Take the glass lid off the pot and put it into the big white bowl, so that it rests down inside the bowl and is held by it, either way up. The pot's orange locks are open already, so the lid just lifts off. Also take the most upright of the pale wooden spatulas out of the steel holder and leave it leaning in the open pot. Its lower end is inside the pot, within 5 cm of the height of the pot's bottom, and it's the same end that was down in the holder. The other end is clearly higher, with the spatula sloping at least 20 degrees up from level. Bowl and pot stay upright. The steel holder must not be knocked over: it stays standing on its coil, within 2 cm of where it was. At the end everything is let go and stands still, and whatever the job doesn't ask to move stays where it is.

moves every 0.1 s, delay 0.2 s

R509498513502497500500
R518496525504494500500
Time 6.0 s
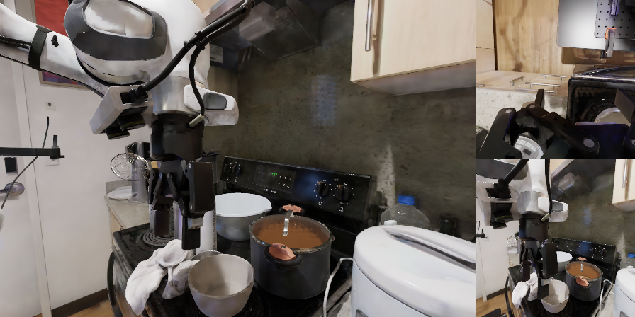C507 R478541319500597476434518573088e364466297

R532492546508489500500
R543489560511485500500
R550487569512483500500
R554487571512482501500
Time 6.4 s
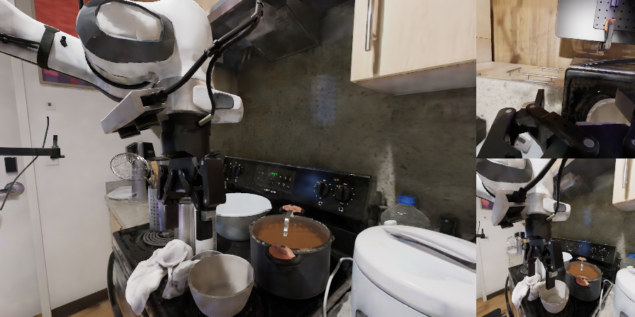C507 R486539332505599484427515567088e371464299

R555487571512482501500
R557487571512482501500
R557487570512482501500
R557487570512482501500
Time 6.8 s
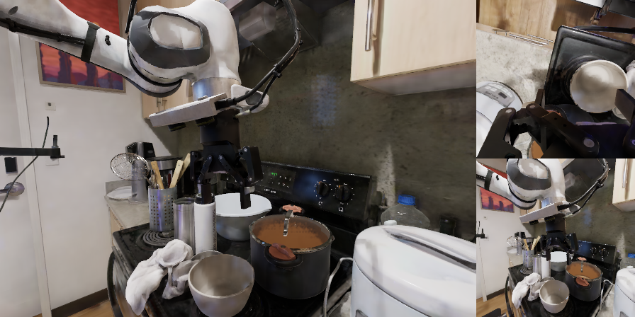C507 R498536350507600496417508555088e383460304

R558486571512482500500
R558486572512481500500
R553487565511483500500
R548488557509485500500
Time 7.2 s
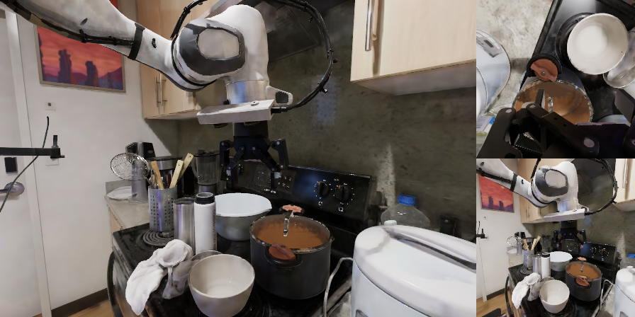C507 R512533371507599510409502540088e397459313

R539491543507489499500
R530492532505491499500
R519493519503494500500
R511493511502496500500
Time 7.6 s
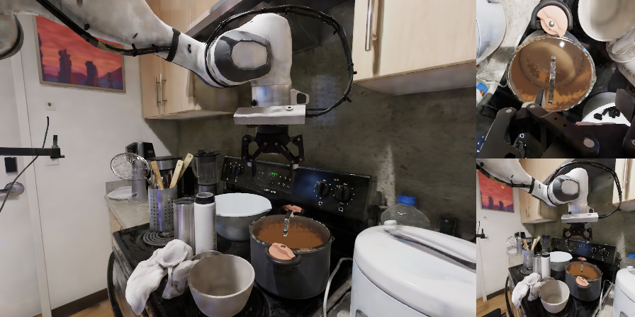C507 R523531386505598518404500529088e408460322

R506494505
R502494503
R500495502
R499495502
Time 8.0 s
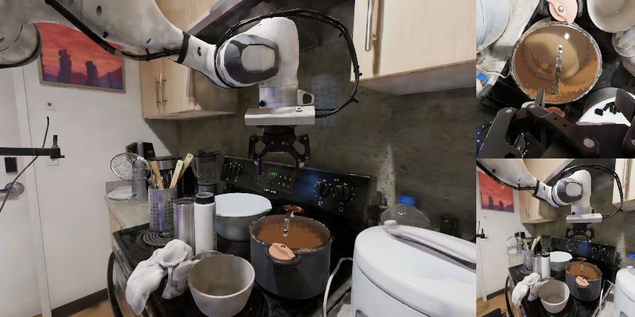C507 R526530388506598519404501527088e411461325

R499496502
R499496502
R499496502
R499496502
R499497501
R499498501
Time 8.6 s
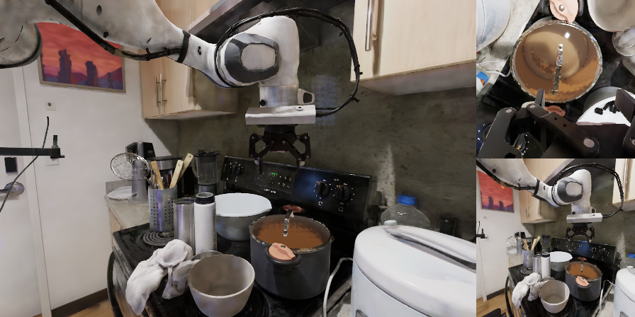C507 R526530388506598520404500526088e411461325

hold
hold
hold
R506513505500502500460
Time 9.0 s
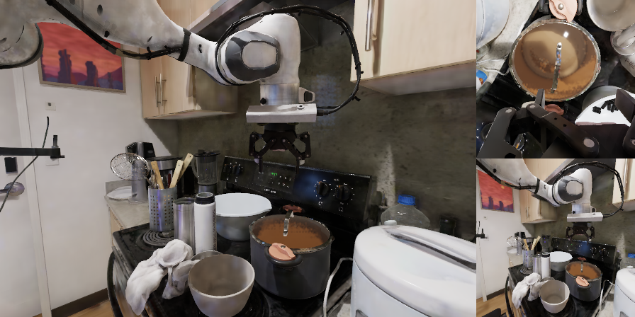C507 R526529388505598520403500526088e412461326

R511526510500504500460
R517538514500506500462
R518535514500507499471
R519538514500508499481
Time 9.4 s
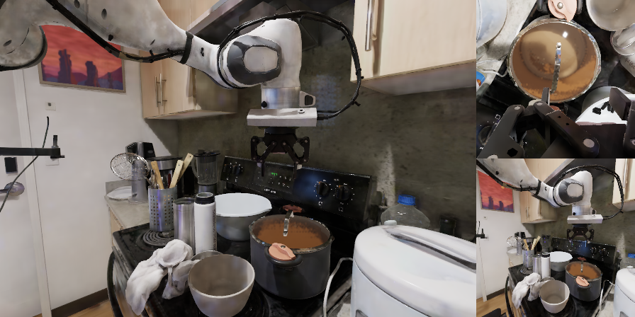C507 R528534390504598520404498527067e414462327

R519538515501508498490
R519538516501509498500
R516532513501508498500
R512531511501506498500
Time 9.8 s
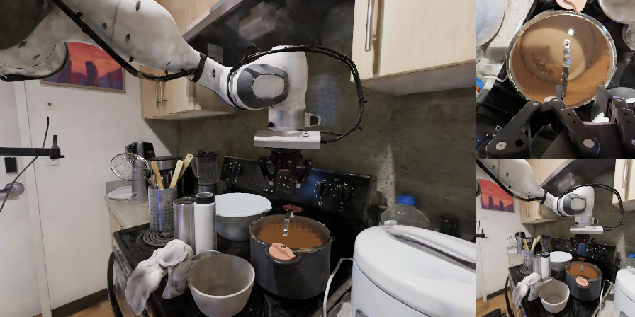C507 R533545394505598520405498532048e419464332

R508527510501505498500
R506524508501504498500
R504521507501504498500
R502518506501504498500
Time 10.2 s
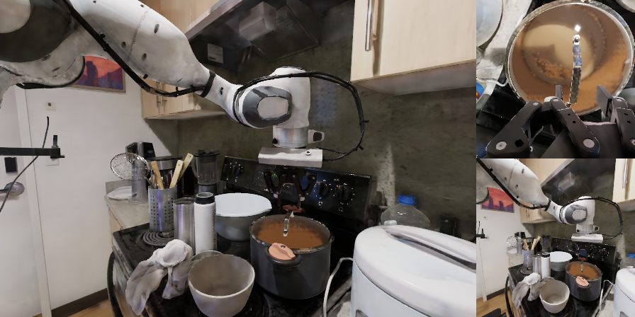C507 R536554396505598519406498534048e423466336

R501515505501503498500
R500513505502503498500
R500511505502503498500
R500511505502503498500
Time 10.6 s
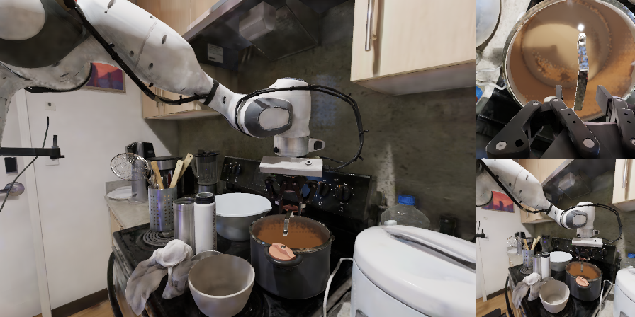C507 R537559398506598519406499535048e424468338

R500511504501503498500
R500510504501503499500
R499507503501503499500
R499505503502503498500
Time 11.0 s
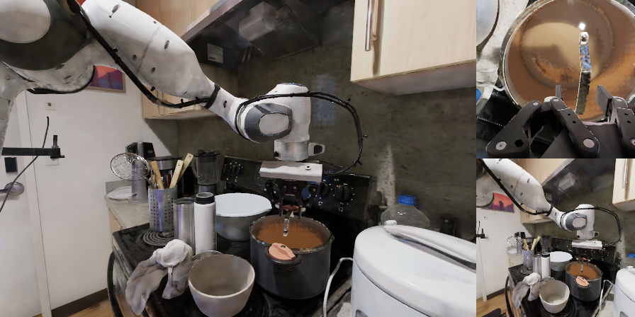C507 R537561398506598519407499535048e425468339

R500502503502503498500
R499502503502502498500
R499502502501502498500
R499502502501502498500
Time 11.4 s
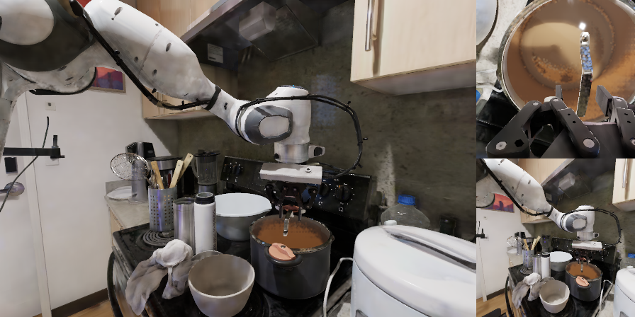C507 R537562398506598519407498536048e425468339

R499502502501502498500
R499502502501502498500
R499502502501502498500
R498502501
R498501499
R498499497
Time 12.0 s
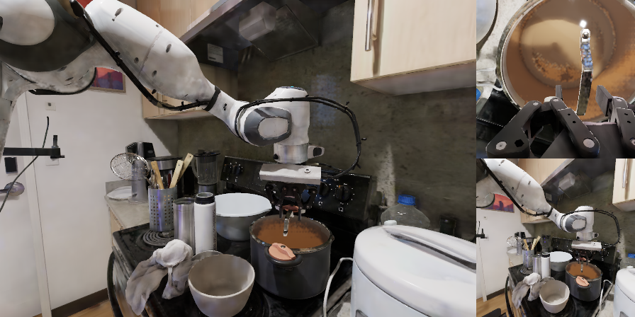C507 R537562400507598519407499536048e425468339

R498497496
R498496496
R498496496
R498496497
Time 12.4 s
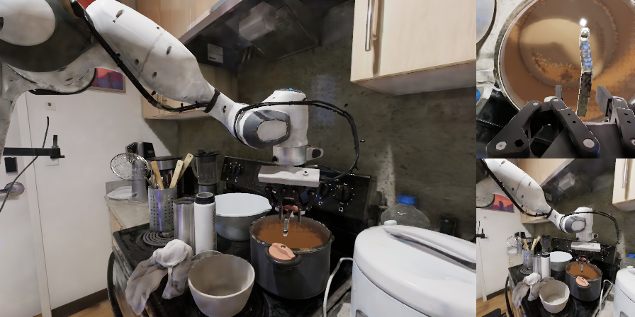C507 R537563400507598520407499537048e425468339

R498498497
R499499498
hold
hold
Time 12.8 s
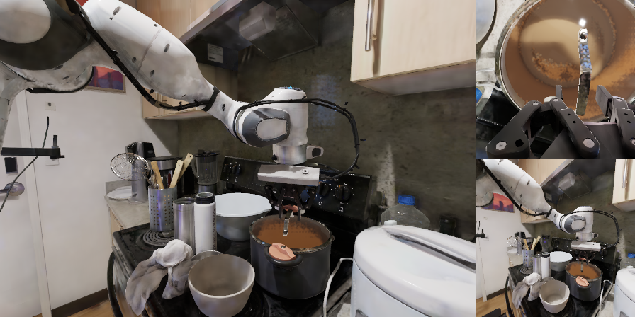C507 R537562399507598520407499538048e425468338

hold
R500500499499500500460
R500500499499500500460
R500500499500500500460
R500500499500500500464
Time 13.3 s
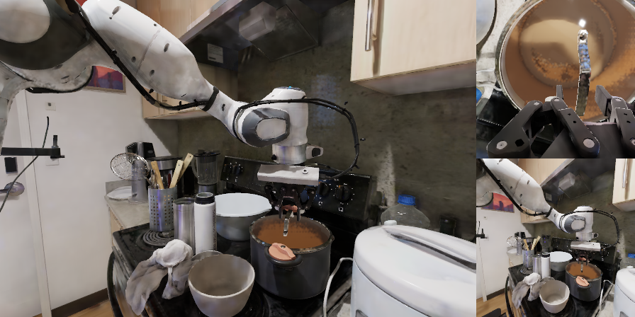C507 R537562399508598520407500538036e425468338

R500500499500500500474
R500500499500500500483
R500500499500500500487
R500500499500500500487
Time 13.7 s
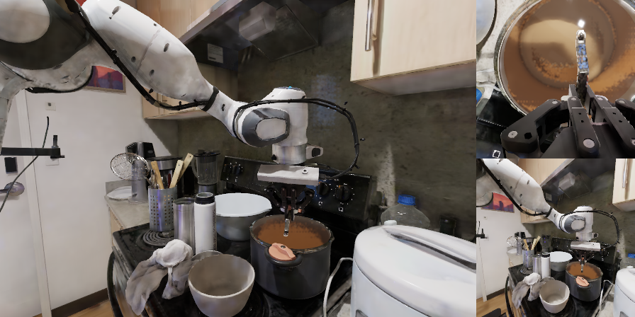C507 R537562399508598520407499538013e424468338

R500500499500500500487
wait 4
R500486500
R500472500
R500449501
R498427504
R490419521
R481420536500499500490
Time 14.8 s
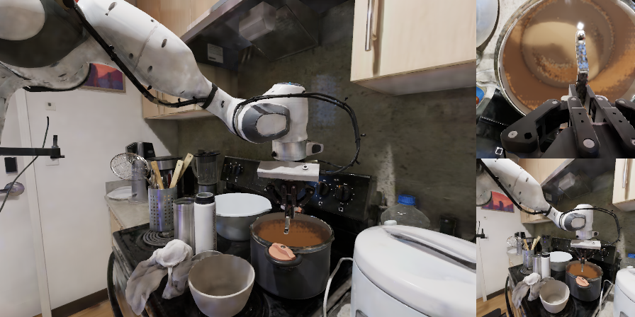C507 R537556398508598519407500538013e423467337

R469444557500498501490
R461466572
R457485580499497501490
R457493581499497501490
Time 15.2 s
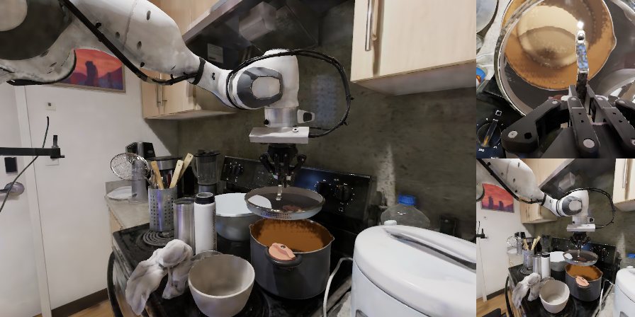C507 R529538410508597521407499537013e419465336

R460495581499497500490
R464494581
R467494582499498499490
R467494583
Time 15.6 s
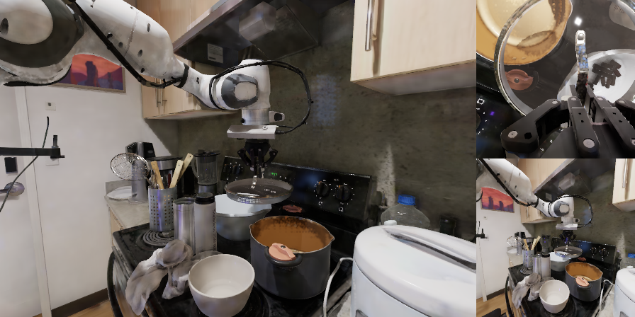C507 R513538433506598520406498533013e417466341

R472494576500498499490
R476494568
R485494552
R492493539
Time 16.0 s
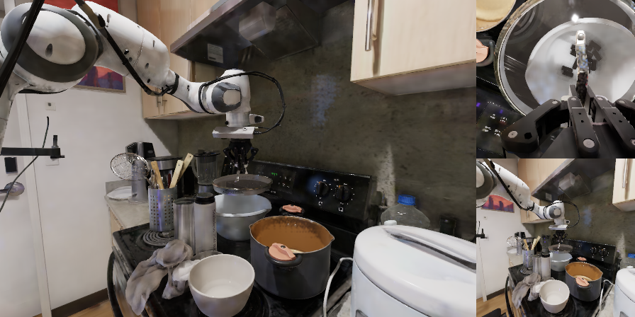C507 R501538455506598521405499531013e417469349

R499492524
R503492515
R504492510
R503492508
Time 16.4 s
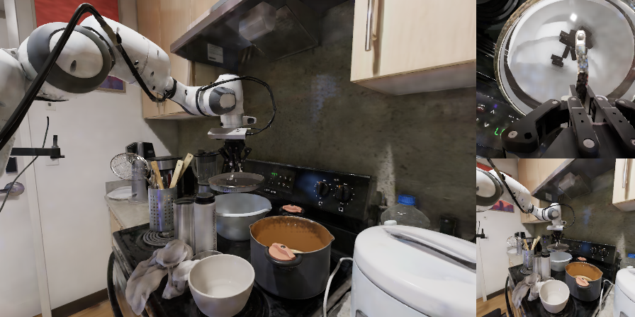C507 R498539463506597522405499531013e418471353

R502492507
R502493507
R503493507
R503492507
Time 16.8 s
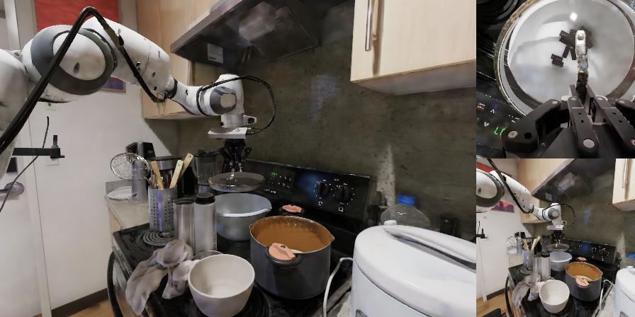C507 R498539463506598521405499531013e419472354

R503492507
R503491507
R502491506
R502506510
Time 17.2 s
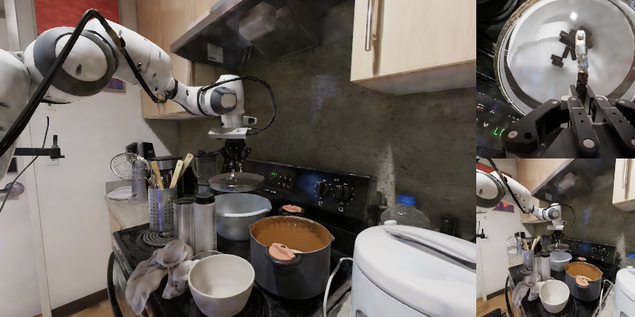C507 R498539463505598521405499531013e419472354

R502520515
R502533519
R502542522
R501544522
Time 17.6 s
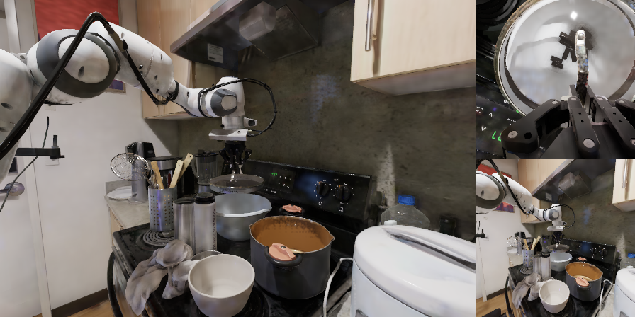C507 R498544464505598519405498531013e420474356

R500543521
R500541518
R500540515
R501537513
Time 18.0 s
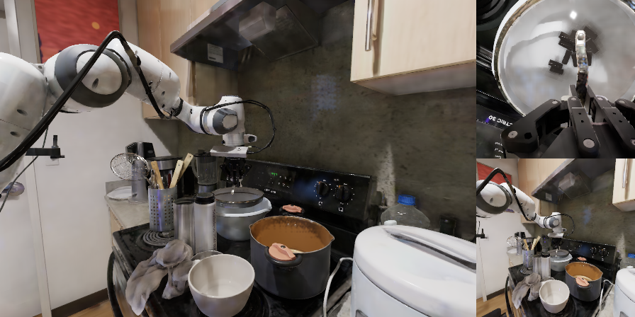C507 R498560468505598518405499531013e422477360

R501525511
R501520510
R501515509
R500513509
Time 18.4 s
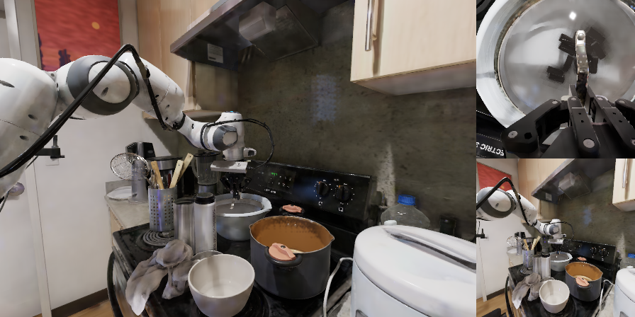C507 R498572469505598518405499531013e424480363

R500512508
R500509508
R500507507
R501506507
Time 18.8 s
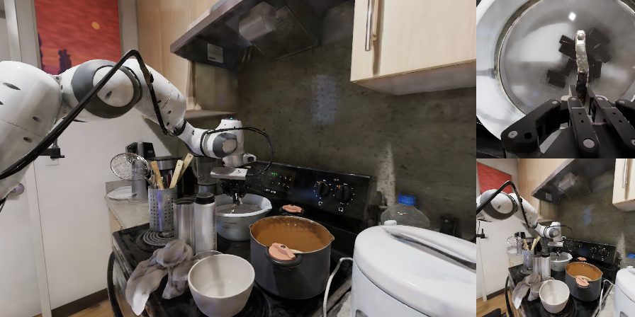C507 R498577470505598518405499531013e424481364

R501505506
R501505506
R501505506
R501503506
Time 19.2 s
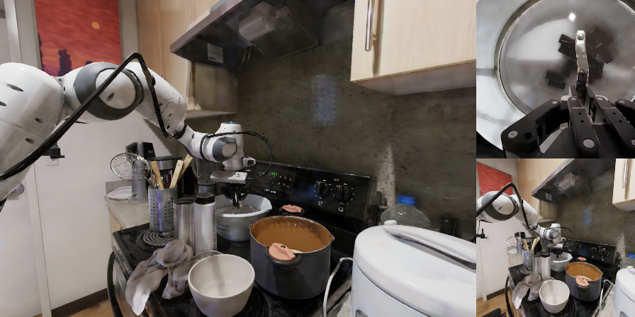C507 R498580470506598518405500531013e425482365

R501502506
R501502506
R501502506
R501502506
R501502506
R501502506
R500502505
R499502504
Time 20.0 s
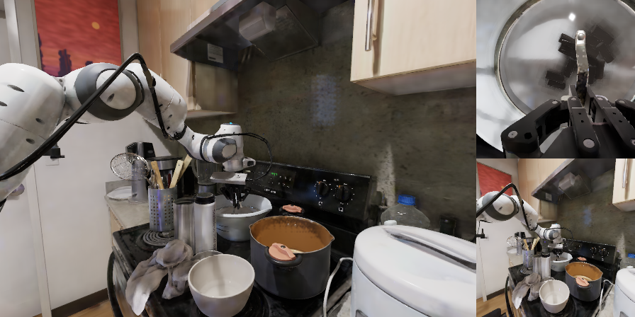C507 R498580470506598519405500532013e425482365

R499502503
R499502502
R499502502
R499502502
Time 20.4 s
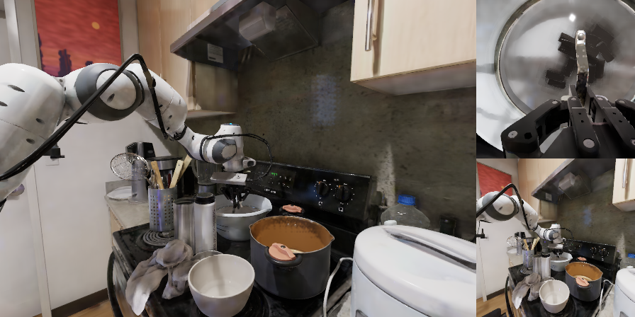C507 R499580471506598521405499532013e425482365

R499502502
R499502502
R499502502
R499502502
R499502501499499500540
R499502501499499500540
R499502501499499500540
R500501500499499500532
R501499499499500500524
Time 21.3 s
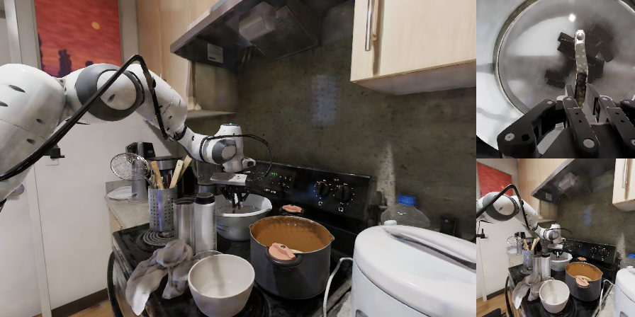C507 R498581472506598521405499531031e425482365

R502498498499500500515
R502498498499500500506
R502498498
R502498498
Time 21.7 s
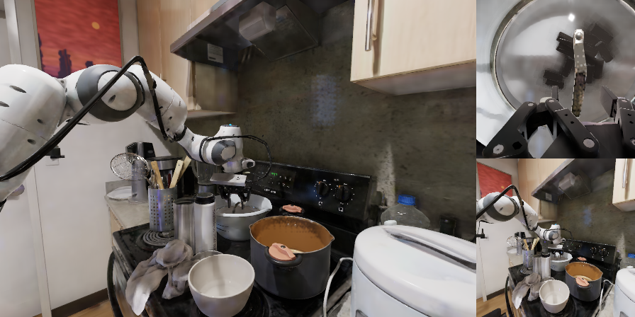C507 R498581472506598521405499531056e425482366

R502498498
R502498498
R501499497
R501499497
R501500497
R501500497
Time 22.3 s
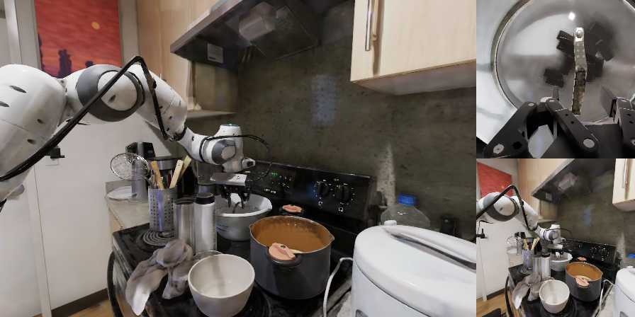C507 R498581472506598521405500531055e425482366

R501500497
R501500497
R501500496
R501500496
R500500496
R500500496
R500500496
R500500497
R500500497
R500500497
R500500497
R500500497
R500500497
R500500497
R501500498
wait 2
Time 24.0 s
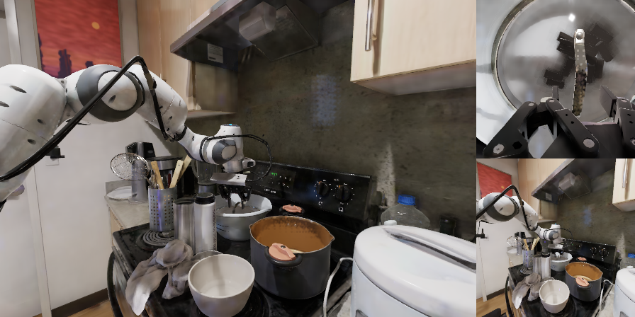C507 R498581471506598520405499531055e425482366

R500484499501500500500
R499469498
R497446496503500500500
R495427493505500501500
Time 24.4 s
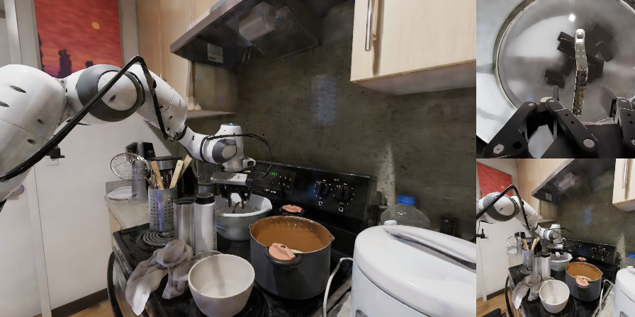C507 R499577472506598521405499531055e424481364

R491415490506500501500
R488410488507500502500
R478413487509499503500
R469418486510499503500
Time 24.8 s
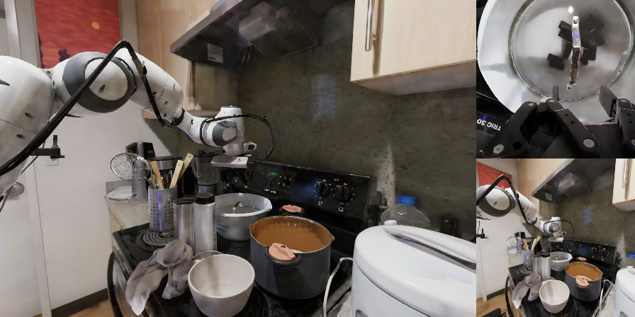C507 R499557471507597525405499531055e421476359

R454429484513499503500
R442438481515499503500
R428453476517498504500
R420464473519499503500
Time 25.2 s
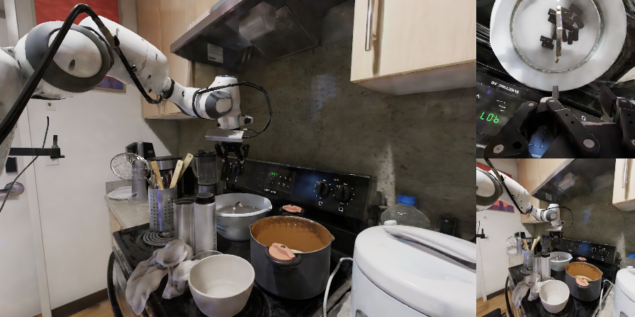C507 R491532470505593536405493530055e414468349

R415475471521499502500
R412482468521500501500
R410491470520501501500
R410497471519501500500
